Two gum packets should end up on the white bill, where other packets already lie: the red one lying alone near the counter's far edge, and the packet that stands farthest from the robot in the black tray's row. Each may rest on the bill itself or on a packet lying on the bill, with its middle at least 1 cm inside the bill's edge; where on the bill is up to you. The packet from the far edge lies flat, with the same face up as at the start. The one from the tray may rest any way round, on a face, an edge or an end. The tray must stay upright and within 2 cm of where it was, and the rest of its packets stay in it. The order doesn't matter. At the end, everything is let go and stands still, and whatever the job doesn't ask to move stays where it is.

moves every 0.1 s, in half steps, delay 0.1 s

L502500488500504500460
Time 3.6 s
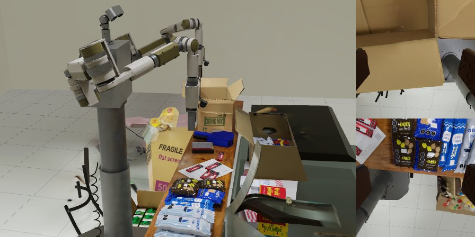C520 R516635605500600501492501400084 L531635791502600500487501401084

R504498500 L508502476500510500460
R504498500 L508502472502514500460
L508502472502512500468
L508502470500512500484
L508502476500512500495
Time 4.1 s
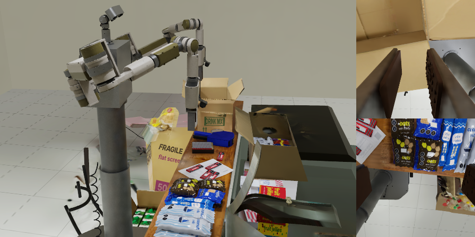C520 R516635605500600501492501400084 L532635785502600500479501402021

L510502476502510500500
L510504474502512500500
L510506472500514500500
L510506472500512500500
L510504472502512500500
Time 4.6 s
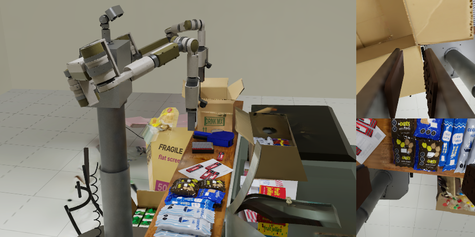C520 R516635605500600501492501400084 L534636779502600500468500405018

L510504470502512500500
L508504476500510500500
L508504478500510498500
L508506474500512498500
L508506472500512500500
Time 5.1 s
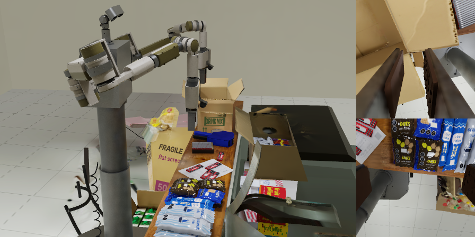C520 R516635605500600501492501400084 L536636772502600499459500409018

L510504472502512500500
L510504470502512500500
L510506470500512500500
L508506476500510500500
L508504478502510500500
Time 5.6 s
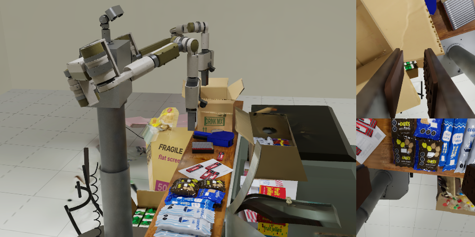C520 R516635605500600501492501400084 L538637765502600499450500413018

L508504474502512500500
L508506470500512500500
L510506470500512500500
L510506472500512500500
L508506472502514500500
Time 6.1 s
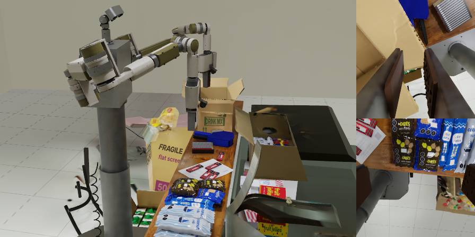C520 R516635605500600501492501400084 L540638759501600499442500419018

L508504476502510500500
L508506476500510500500
L508506474500512500500
L508506472500512500500
L508508470500512498500
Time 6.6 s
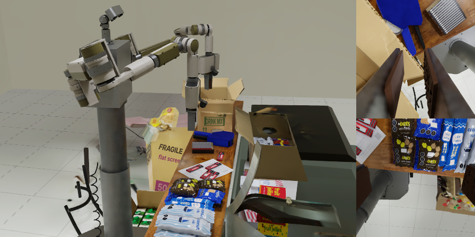C520 R516635605500600501492501400084 L542639752501600499434500425018

L510508472502512498500
L510508472502514500500
L506506476500510500500
L506510476500510500500
L508512474502512500500
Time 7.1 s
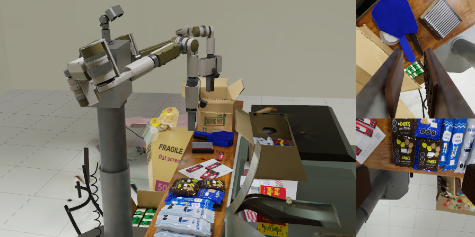C520 R516635605500600501492501400084 L544640746501600499426500432018

L508514474502512500500
L506514474500512500500
L506514474500512500500
L508514472500512500500
L506512478500510500500
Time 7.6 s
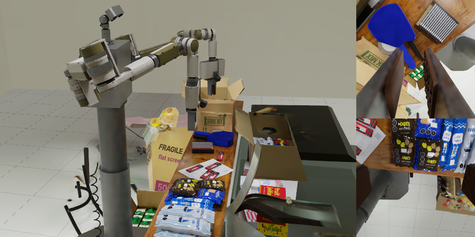C520 R516635605500600501492501400084 L545643739501600499420500440018

L506516482502510500500
L506522480502512500500
L504524478500512500500
L506524480500512500500
L506524480500512500500
